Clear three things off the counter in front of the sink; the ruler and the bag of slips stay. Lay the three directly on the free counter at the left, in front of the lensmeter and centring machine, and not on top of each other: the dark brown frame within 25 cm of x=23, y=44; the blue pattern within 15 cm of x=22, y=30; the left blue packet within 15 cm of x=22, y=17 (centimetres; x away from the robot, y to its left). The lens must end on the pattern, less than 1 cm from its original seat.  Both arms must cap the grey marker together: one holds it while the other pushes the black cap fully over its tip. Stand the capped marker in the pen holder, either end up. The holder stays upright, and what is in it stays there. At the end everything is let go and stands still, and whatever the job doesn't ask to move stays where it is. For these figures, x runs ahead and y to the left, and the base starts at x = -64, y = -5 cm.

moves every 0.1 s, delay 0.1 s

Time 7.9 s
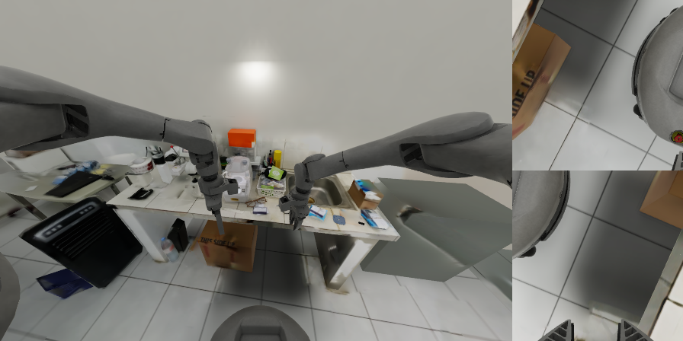C533 R550662367499600500473500596031e600536313 L461637356500600500533501406119e417501310 E500533

B522492503
B521492503
B521492503
B521492503
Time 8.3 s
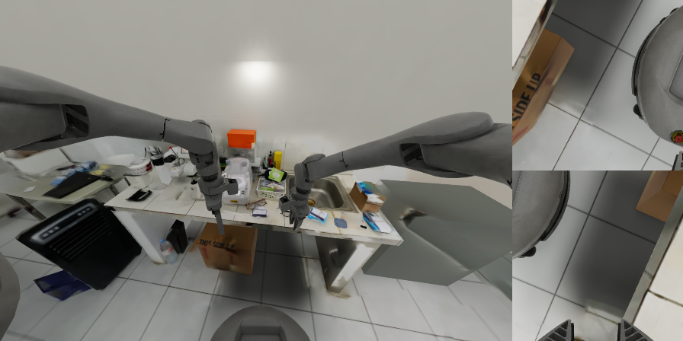C534 R549665366499600500473500596031e599539312 L460640354500600500533501406119e417504308 E500533

B521492503
B522492503
B522492503
B522491503
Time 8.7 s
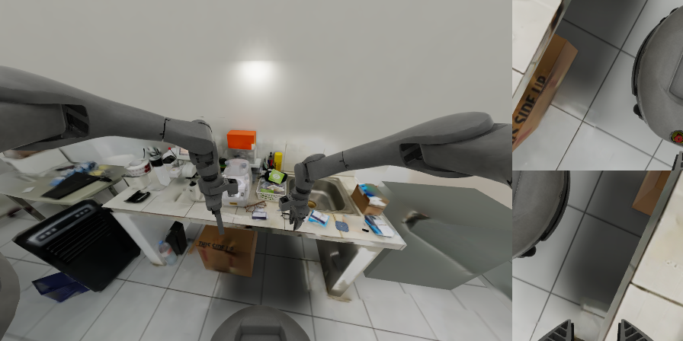C534 R551663368499600500472500596031e602537313 L462638355500600500534501406119e419502309 E500533

B522491503
B521491503
B521492503
B521492503
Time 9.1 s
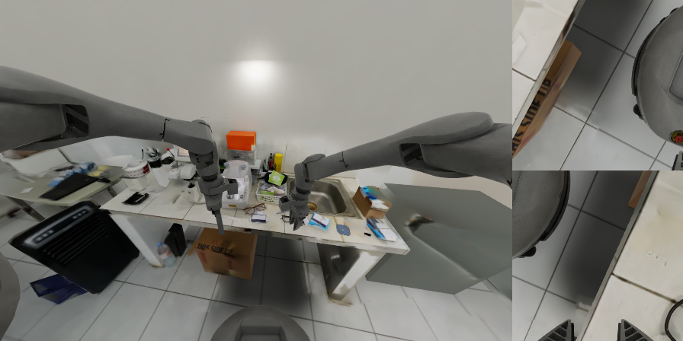C533 R549660367499600500473500596031e599535313 L460636355500600500533501406119e416499310 E500533

B521492503
B522492503
B522492503
B522492503
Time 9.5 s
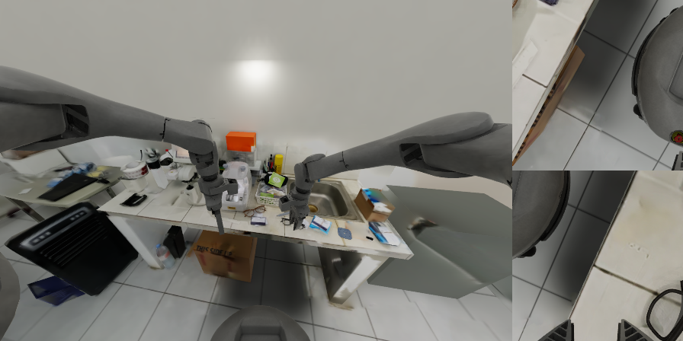C533 R548662364499600500473500596031e598536310 L459637352500600500534501406119e416501306 E500533

B522492503
B521492503
B521491503
B521491503
